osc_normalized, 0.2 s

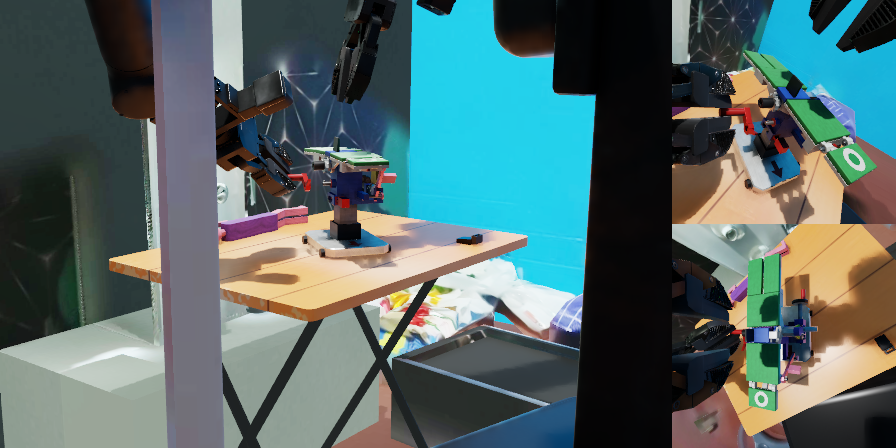R 370 23 246, 11 25 -96, -94 35 -1, 34. L 411 111 122, 23 -83 -51, -62 28 -73, 10. Camera -696 858 311, 78 -60 -20, -61 -79 0

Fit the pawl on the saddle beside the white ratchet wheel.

[0.000, 0.000, 0.000, 0.000, 0.000, 0.000, 0.16, 0.025, -0.006, 0.005, -0.047, 0.049, 0.036, 1.00]
